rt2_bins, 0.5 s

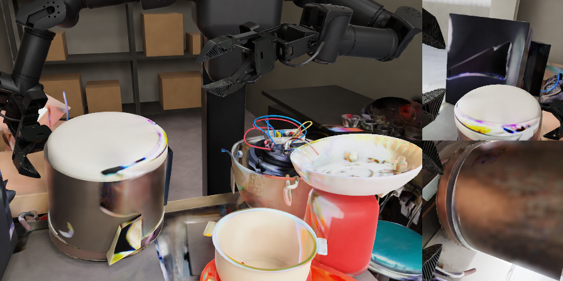R 255 -517 100, 63 53 -57, 70 -70 11, 94. L 405 -167 389, 29 -92 -26, -23 19 -95, 59. Camera 1135 -258 546, -91 14 -38, 15 99 0

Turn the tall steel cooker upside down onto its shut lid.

1 128 128 128 128 128 128 2 128 128 128 128 128 128 94
